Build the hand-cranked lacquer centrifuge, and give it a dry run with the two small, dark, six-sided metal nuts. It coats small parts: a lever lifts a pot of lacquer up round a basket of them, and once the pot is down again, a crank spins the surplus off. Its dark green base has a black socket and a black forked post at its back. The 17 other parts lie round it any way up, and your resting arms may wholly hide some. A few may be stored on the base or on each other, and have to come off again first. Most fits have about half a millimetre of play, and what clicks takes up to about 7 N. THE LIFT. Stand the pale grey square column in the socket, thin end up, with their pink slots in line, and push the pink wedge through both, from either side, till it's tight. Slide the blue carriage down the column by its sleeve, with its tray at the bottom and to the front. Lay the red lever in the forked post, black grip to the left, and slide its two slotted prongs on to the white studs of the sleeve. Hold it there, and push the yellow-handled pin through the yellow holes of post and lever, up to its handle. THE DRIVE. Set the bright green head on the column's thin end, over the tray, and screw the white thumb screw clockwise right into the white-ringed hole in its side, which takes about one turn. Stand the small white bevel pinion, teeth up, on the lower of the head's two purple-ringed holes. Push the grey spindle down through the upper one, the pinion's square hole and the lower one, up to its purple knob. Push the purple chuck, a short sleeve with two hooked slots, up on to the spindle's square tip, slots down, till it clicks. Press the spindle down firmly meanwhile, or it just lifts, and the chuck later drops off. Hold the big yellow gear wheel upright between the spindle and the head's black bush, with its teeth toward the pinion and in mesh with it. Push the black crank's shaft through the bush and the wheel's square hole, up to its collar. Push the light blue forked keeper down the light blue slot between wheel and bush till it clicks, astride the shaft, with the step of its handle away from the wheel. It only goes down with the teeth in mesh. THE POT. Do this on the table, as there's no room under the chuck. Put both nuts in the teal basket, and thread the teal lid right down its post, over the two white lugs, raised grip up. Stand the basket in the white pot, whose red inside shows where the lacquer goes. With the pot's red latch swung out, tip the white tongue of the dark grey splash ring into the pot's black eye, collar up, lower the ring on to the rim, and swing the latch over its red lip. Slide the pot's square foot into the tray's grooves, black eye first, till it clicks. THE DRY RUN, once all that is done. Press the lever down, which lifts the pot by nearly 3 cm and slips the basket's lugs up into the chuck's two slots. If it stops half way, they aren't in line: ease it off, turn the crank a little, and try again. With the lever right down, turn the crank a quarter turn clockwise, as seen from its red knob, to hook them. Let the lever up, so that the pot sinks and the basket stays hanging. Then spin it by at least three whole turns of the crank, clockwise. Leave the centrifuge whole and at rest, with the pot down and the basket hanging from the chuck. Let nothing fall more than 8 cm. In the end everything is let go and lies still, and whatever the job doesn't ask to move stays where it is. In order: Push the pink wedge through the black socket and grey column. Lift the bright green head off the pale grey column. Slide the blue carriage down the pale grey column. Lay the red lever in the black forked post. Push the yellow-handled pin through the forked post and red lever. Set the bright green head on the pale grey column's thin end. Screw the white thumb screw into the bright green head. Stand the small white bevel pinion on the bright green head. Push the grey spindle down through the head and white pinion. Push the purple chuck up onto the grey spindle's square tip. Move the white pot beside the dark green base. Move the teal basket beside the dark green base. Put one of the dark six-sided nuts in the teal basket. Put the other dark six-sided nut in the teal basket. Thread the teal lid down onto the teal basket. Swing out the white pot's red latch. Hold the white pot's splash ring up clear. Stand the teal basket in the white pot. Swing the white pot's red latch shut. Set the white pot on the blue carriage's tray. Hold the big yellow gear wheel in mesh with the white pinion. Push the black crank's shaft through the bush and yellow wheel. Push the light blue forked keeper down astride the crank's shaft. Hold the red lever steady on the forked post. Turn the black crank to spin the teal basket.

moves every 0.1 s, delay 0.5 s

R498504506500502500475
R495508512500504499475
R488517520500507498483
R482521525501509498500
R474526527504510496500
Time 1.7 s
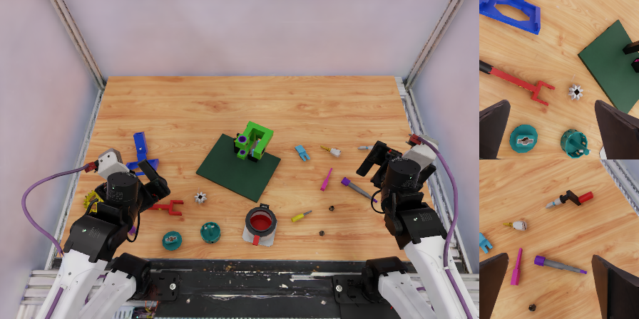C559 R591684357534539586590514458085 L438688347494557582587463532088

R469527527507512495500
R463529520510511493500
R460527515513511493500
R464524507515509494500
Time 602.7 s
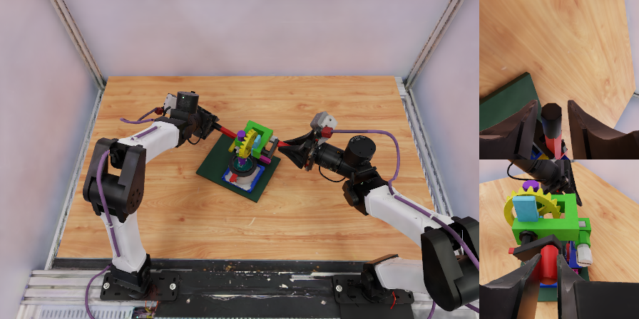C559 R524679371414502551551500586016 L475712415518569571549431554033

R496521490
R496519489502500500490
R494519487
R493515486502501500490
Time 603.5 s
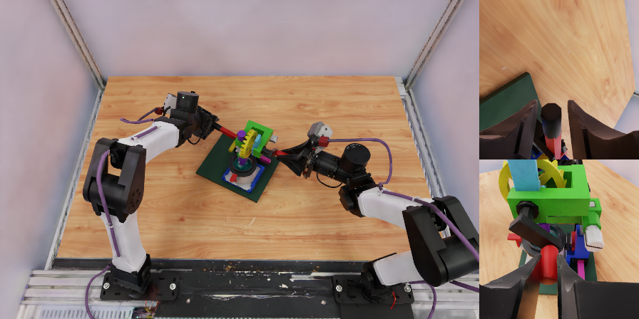C559 R523689369412501547547500588016 L475712415518569571549431554033

R488499478502500501490
R488493479
R488488478503499501490
R490482480504499502490
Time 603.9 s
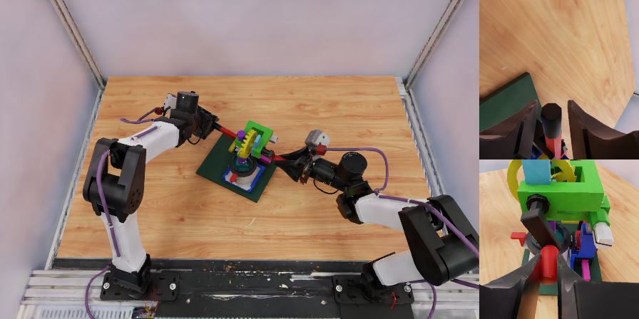C559 R521690366413500549549499587016 L475712415518569571549431554033

R491477481505499502490
R493472485506499503490
R495468488507499503490
R498466494507501503490
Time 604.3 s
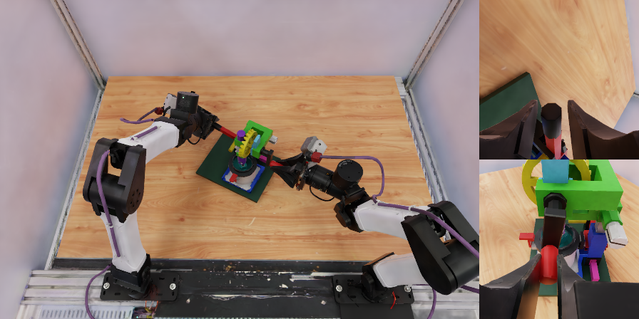C559 R518690361414501551551499586016 L475712415518569571549431554033

R501465500507502502490
R502465503506502502490
R504465506506502502490
R506468509506502502490
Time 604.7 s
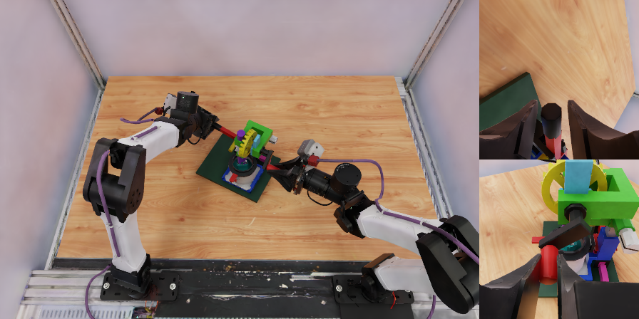C559 R516686357413500550550499587016 L475712415518569571549431554033

R508469511507502502490
R510471514507503502490
R512474517507503502490
R513479520506504501490
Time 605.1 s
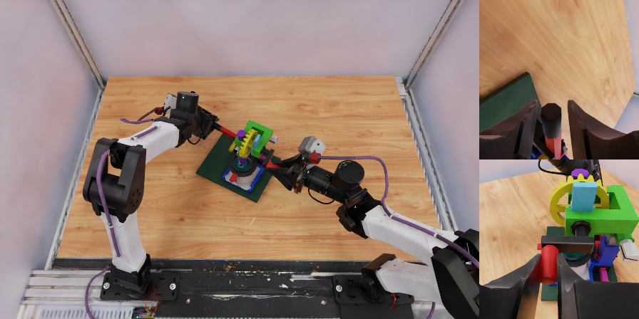C559 R516680357413501550550499587016 L475712415518569571549431554033

R514485522505504500490
R513495520502503499490
R512501518
R511506516501500499490
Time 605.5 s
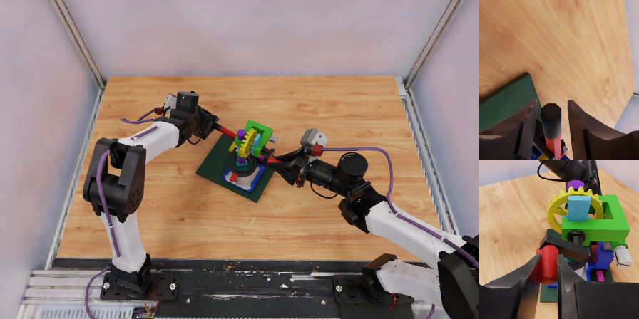C559 R517676359413501549549499587016 L475712415518569571549431554033

R510510515
R508514512501499499490
R507516510500499499490
R505516507
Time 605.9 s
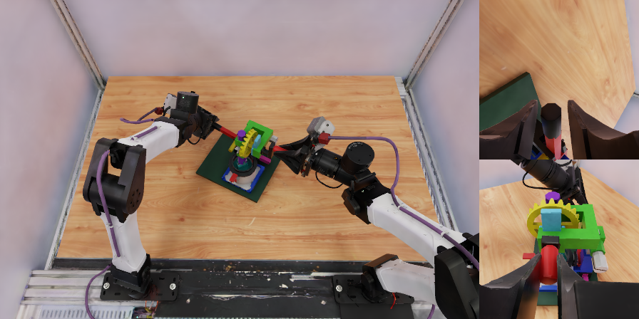C559 R521673365414500551551499586016 L475712415518569571549431554033

R504515504502499500490
R502513501504499500490
R500511499505499501490
R500509498505499501490
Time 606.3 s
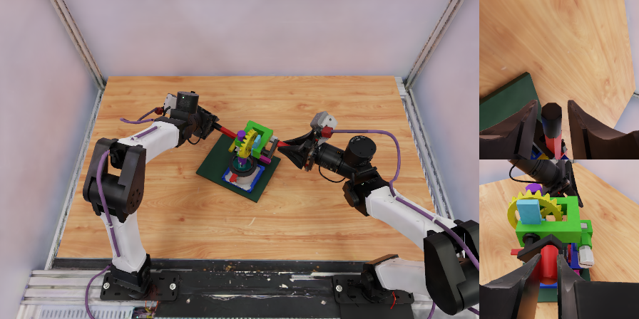C559 R523678370414502551551500586016 L475712415518569571549431554033

R500505499506500501490
R501502499505501501490
R501499499505501501490
R501499499505501501490
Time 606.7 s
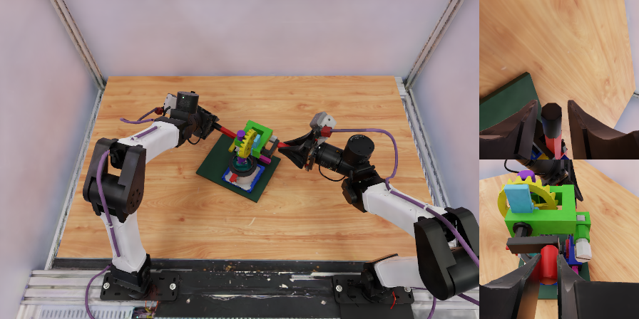C559 R524682371413502550550501587016 L475712415518569571549431554033

R501499499504501501490
R501499499504501501490
R501498499504501500490
R501498500503501500490
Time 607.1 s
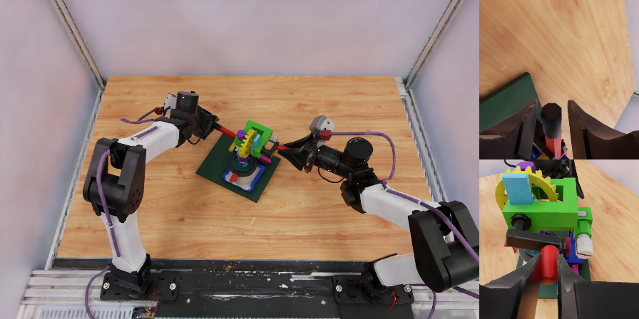C559 R524683371413502549549500587016 L475712415518569571549431554033

R501498500
R501498500
R500498500
hold
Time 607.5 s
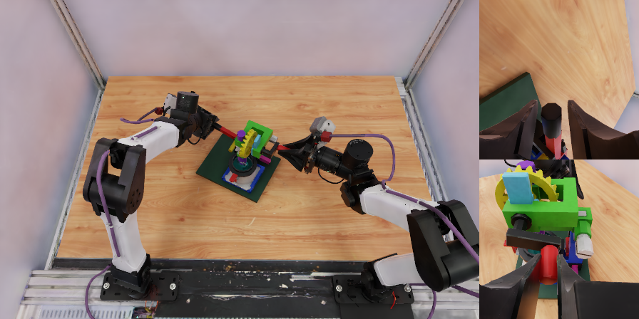C559 R524684371413500549549499587016 L475712415518569571549431554033

hold
hold
hold
hold
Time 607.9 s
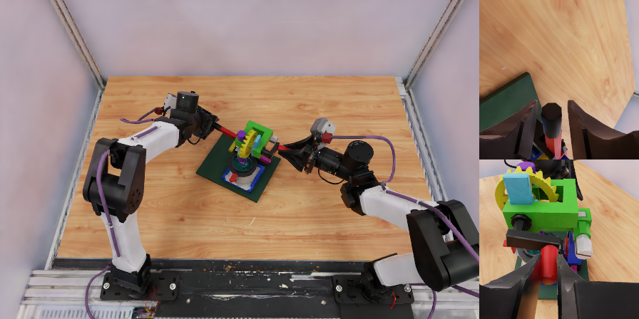C559 R524684371413500549549498587016 L475712415518569571549431554033

hold
hold
hold
hold
hold
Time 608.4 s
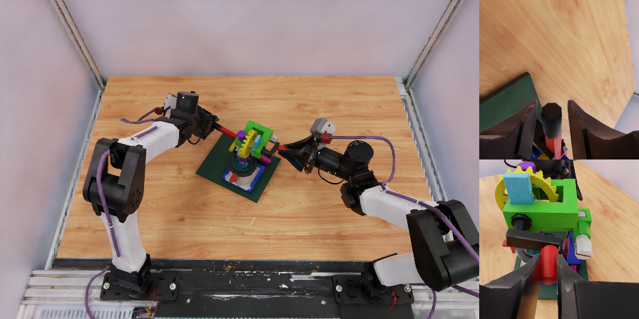C559 R524684371413500550550498587016 L475712415518569571549431554033

hold
R500509498497499499490
R499518496495498499490
R498522493495498499490
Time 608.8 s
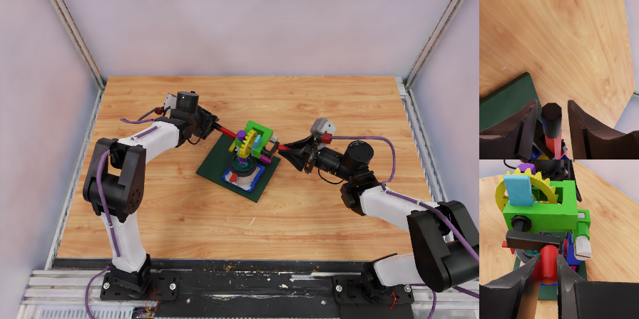C559 R524683371413499550550497587016 L475712415518569571549431554033

R496526491496498499490
R493524489497498500490
R492523487497498500490
R491518486498498500490
R490514485
R490510484499498500490
R489507483499498501490
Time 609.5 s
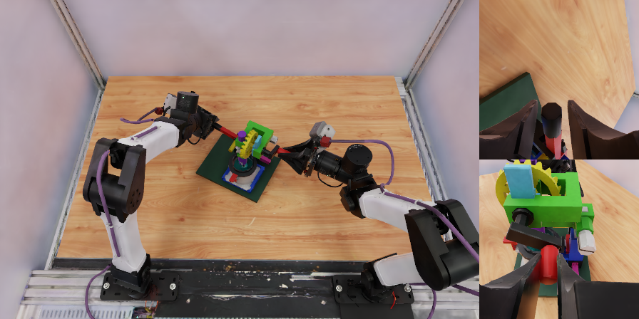C559 R523687369413500550550498587016 L475712415518569571549431554033

R490502483500498501490
R489498482
R490492483500498501490
R490488484501498501490
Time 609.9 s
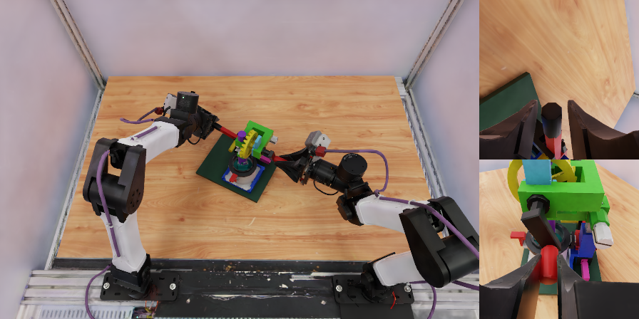C559 R520690365413500550550497587016 L475712415518569571549431554033

R491483486502499502490
R492479488502499502490
R494475491503499502490
R496472494503499502490
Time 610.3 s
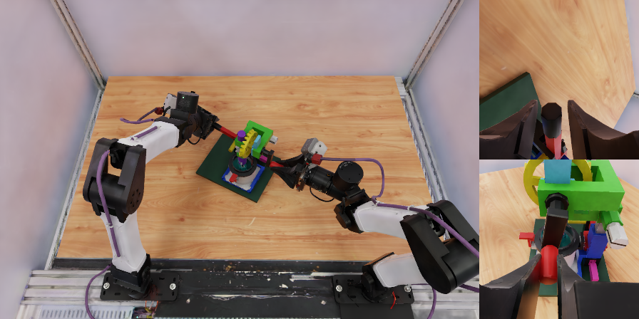C559 R518690361414499550550497586016 L475712415518569571549431554033

R498471499503500502490
R499471504
R501471507502501501490
R502471508
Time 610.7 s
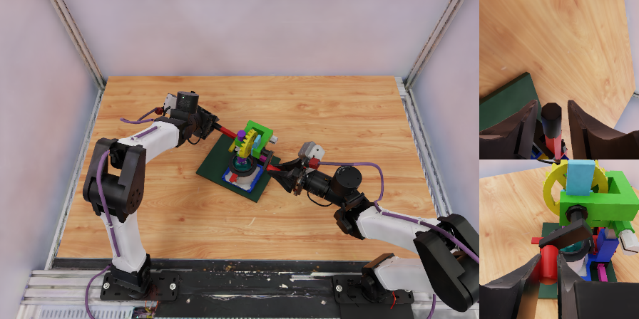C559 R516685357414498550550497586016 L475712415518569571549431554033

R504473511
R506475512502500501490
R507478515501500500490
R509481517
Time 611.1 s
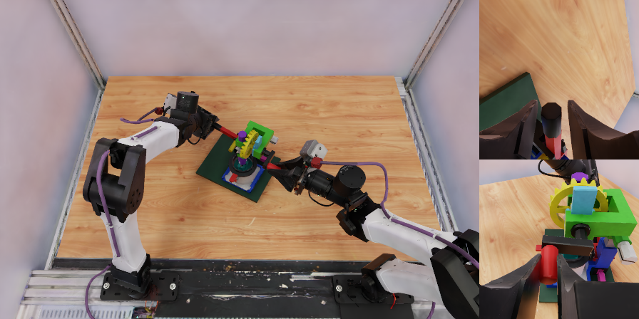C559 R516680356414498551551496586016 L475712415518569571549431554033

R510486518500500500490
R511491519500499499490
R510496521499499499490
R511501521
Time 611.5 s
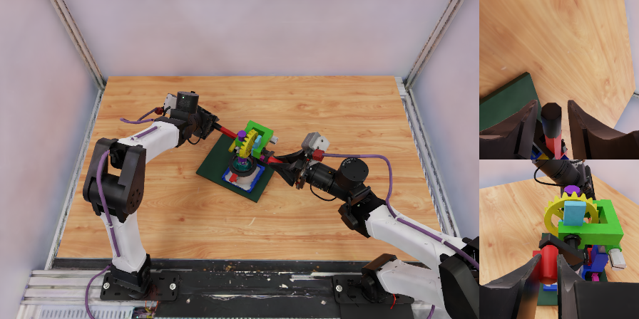C559 R517676359414498552552496585016 L475712415518569571549431554033

R510506520498499499490
R509511519
R508515517497498499490
R507519515496498499490
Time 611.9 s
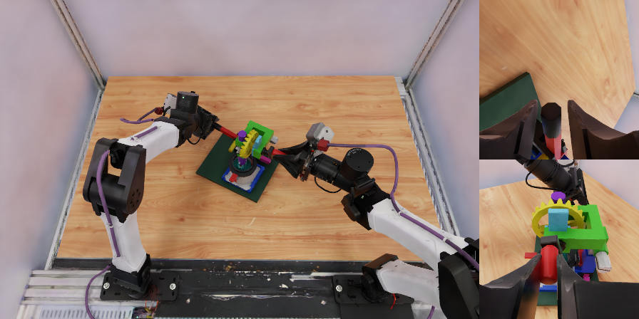C559 R520673364415499552552496585016 L475712415518569571549431554033

R505521511496497499490
R504523508496497499490
R502525504496497500490
R501526501497497500490
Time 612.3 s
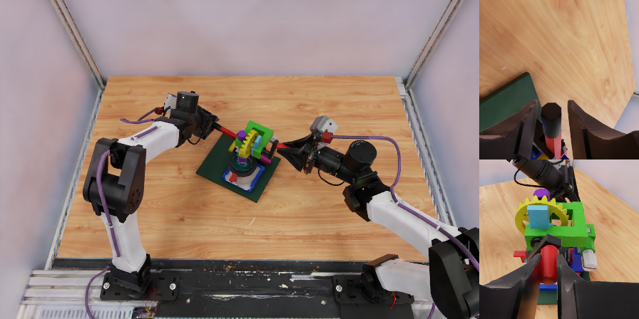C559 R523676368415499552552497585016 L475712415518569571549431554033

R499527496497497500490
R497526494497496500490
R495524491498496500490
R493523489498496500490
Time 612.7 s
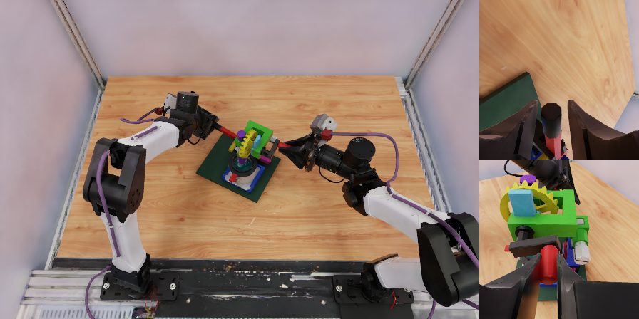C559 R524681371414501551551498586016 L475712415518569571549431554033

R493521488498498500490
R492517488
R493511489499500501490
R493507490500501501490
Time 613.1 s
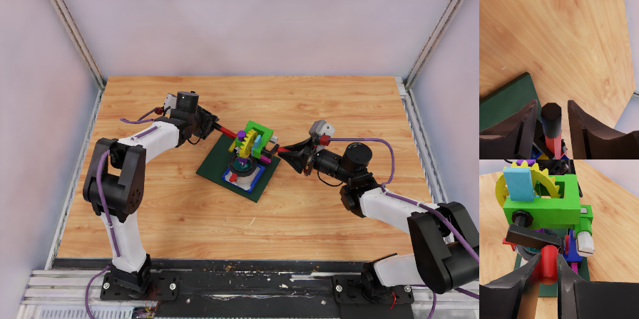C559 R524686370414500550550497586016 L475712415518569571549431554033

R494505491
R495503492
R497502495
R498502496
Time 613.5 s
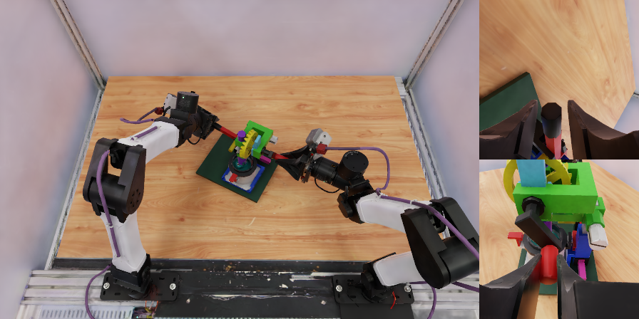C559 R522689367414500550550497586016 L475712415518569571549431554033

R498502496
R498502496
R498502496
R499502497
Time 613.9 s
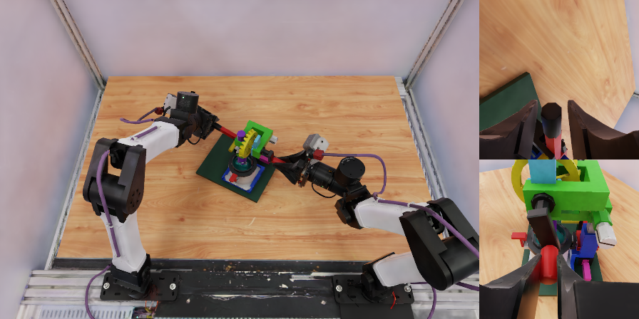C559 R520690365415499552552497585016 L475712415518569571549431554033

R499502497
R499502497
R499502498
R499502498
R499502498
R499502498
R499502498
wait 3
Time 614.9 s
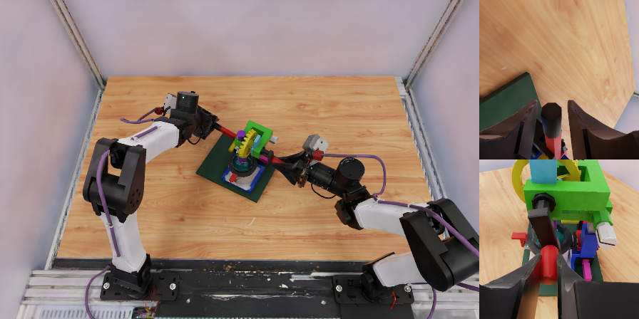C559 R520690365414500552552497586016 L475712415518568571549431554033

hold
hold
hold
R500501501500500500516
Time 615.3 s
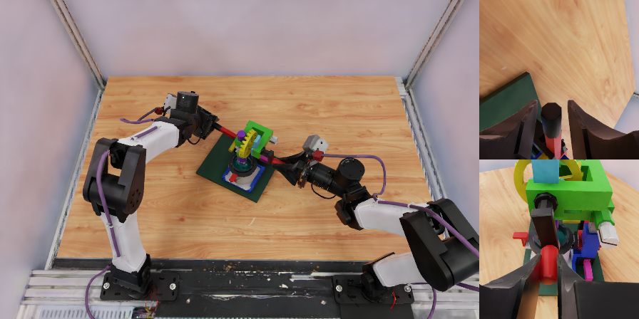C559 R520690365414500551551497586016 L475712415518568571549431554033

R500500501501500500516
R500500501501500500514
R500500502
R501499503
R501498503
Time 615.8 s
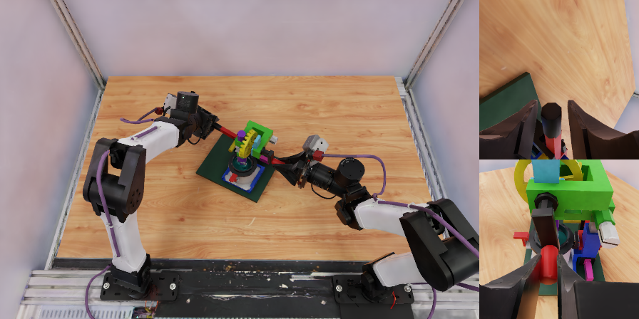C559 R520690365414500551551497586017 L475712415518568571549431554033

R501498503
R501498502
R501498502
R501499502
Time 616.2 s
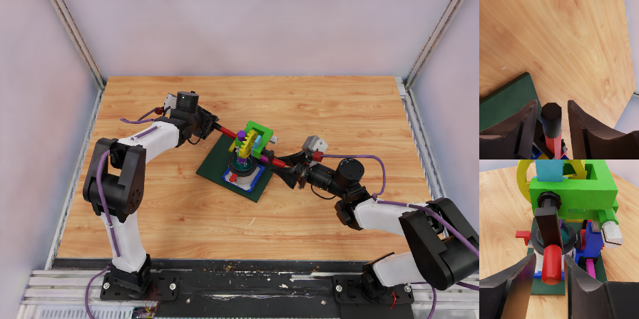C559 R520691364414500550550498586031 L475712415518568571549431554033

hold
hold
hold
hold
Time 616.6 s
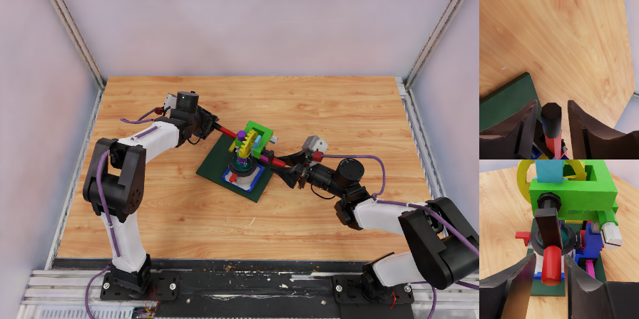C559 R520691364414499550550497586031 L475712415518568571549431554033

R507500495499500499500 L495496495
R514500489497499499500 L490492489498500501500
R524494484495498499500 L487481479499504500500
R532489482493498499500 L486472472501509500500
R539489498483501500500 L484468465507522501500
R543495512473504501500 L486468461513532502500
R543501521465506504500 L488472457520541505500
R540500521464507506500 L491471456527545507500
R533502511467505508500 L495469456533546509500
R528502506469504508500 L497467456538546510500
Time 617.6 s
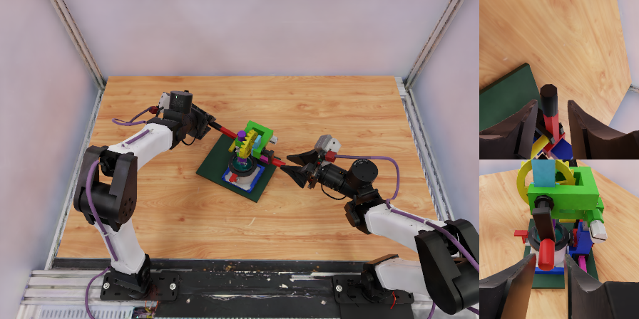C559 R531683363416499554554498584031 L471701408525564572553428546033

R521502501476503508500 L498469458540542510500
R516500499481502507500 L499473460540539510500
R508501496487500505500 L500480463537533510500
R502500496490498504500 L500483467534529510500
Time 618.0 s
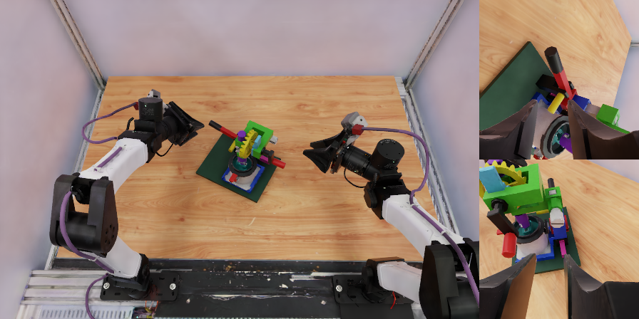C559 R544681372422509562563519576031 L465694396545553571565425514033

R499498496494498503500 L500487472529524509500
R499497497496498502500 L500490476526520508500
R499496497497498502500 L500494481520516506500
R499495497497498502500 L500498485515512504500
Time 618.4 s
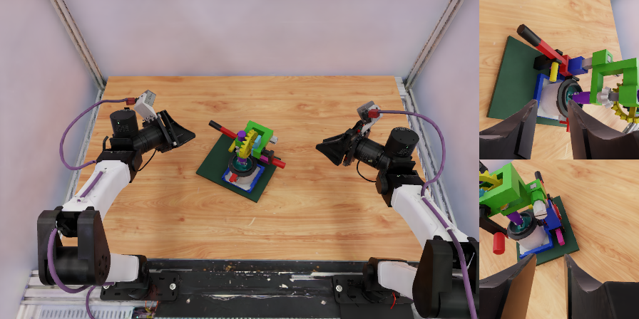C559 R551681374426516565566535567031 L462685384565533568568435466033

R499495498498498502500 L500500491509508502500
R499497499 L501502495504506501500
L501503497501504501500
L501504498500503500500
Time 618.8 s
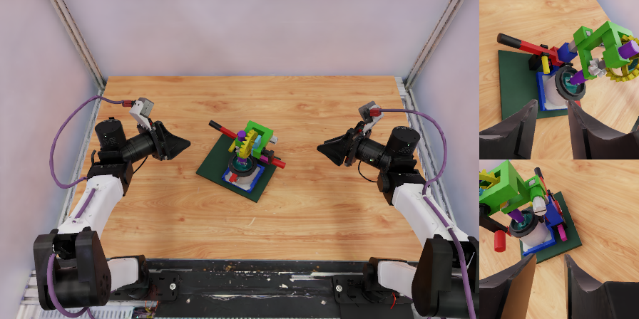C559 R551682373425518564565538566031 L461681376576520562563454438033

L500504498
L500504498
L500504499
L500505499
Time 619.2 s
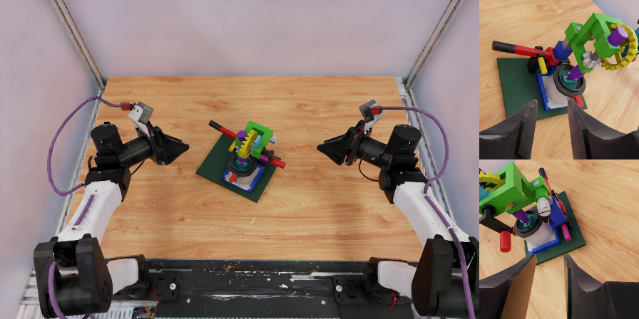C559 R551681373424517562563540566031 L461680374578518560562460432033

L500505500
L500504500
L500503500
L500502500
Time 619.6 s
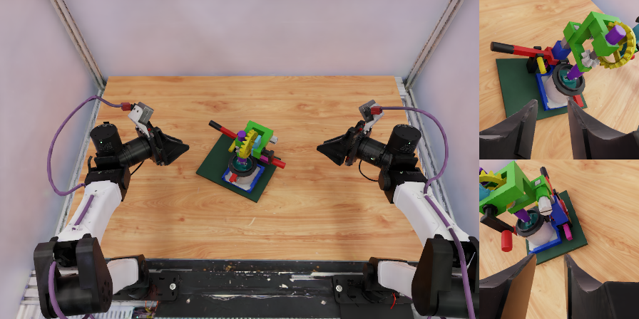C559 R551681373424518562563540566031 L461680374579517559560460431033

hold
hold
hold
hold
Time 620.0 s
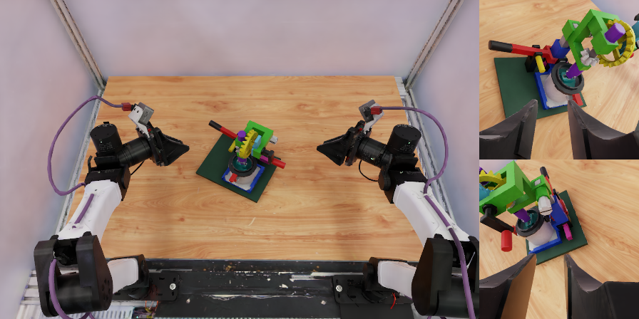C559 R551681373424518562563540566031 L461680374579517559560459431033

hold
hold
hold
hold
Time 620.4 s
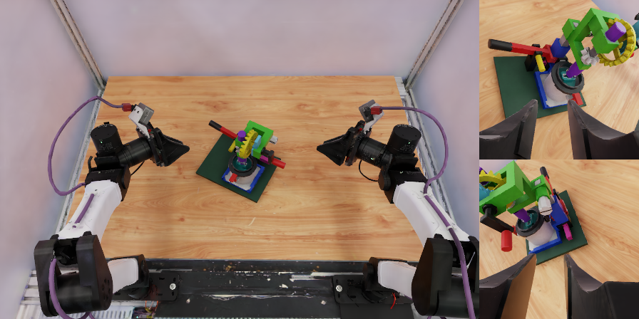C559 R551681373424518562563540566031 L461681374579518558560459431033

hold
hold
hold
hold
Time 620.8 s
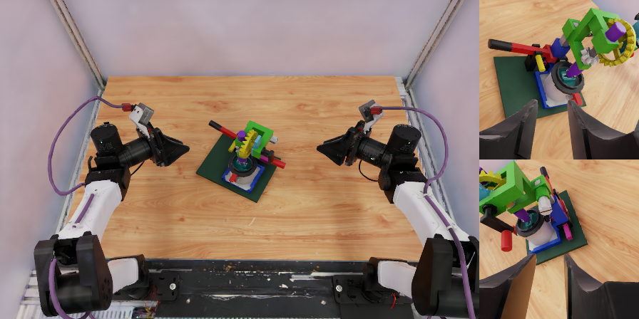C559 R551681373424518562563540566031 L461681374579518558560459431033

hold
hold
